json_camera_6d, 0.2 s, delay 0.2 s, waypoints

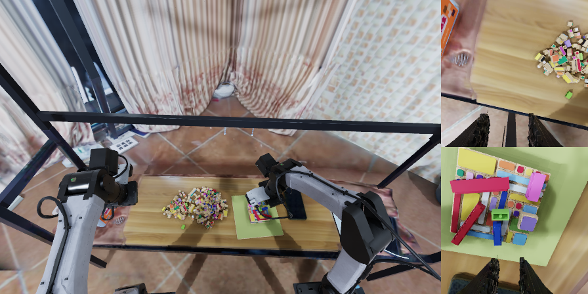R 190 223 808, -5 61 79, -34 -76 56, 18. L -301 168 643, -7 36 93, 98 -13 12, 31. Camera 843, 1 -67 -74
{"right": {"position": [0.190, 0.223, 0.808], "rotation": [-0.938, 0.243, -0.247, -0.343, -0.757, 0.556], "gripper": 0.018}, "left": {"position": [-0.301, 0.168, 0.643], "rotation": [-0.163, -0.924, 0.345, 0.984, -0.127, 0.124], "gripper": 0.031}}

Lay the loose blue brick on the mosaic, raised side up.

{"right": {"position": [0.205, 0.214, 0.760], "rotation": [-0.938, 0.239, -0.252, -0.340, -0.777, 0.530], "gripper": 0.040}, "left": {"position": [-0.300, 0.167, 0.643], "rotation": [-0.167, -0.921, 0.353, 0.984, -0.131, 0.123], "gripper": 0.030}}
